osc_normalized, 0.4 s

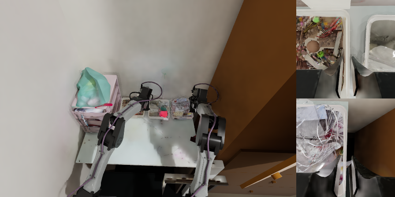R 571 -317 30, 69 0 -72, 0 -100 0, 20. L 578 18 26, 68 0 -73, -1 -100 -1, 16. Camera -92 -40 868, 67 3 -74, 4 -100 -1

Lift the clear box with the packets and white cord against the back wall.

[0.002, -0.014, 0.118, -0.001, -0.004, 0.000, 0.53, -0.002, -0.003, 0.110, 0.000, 0.000, 0.000, 0.63]
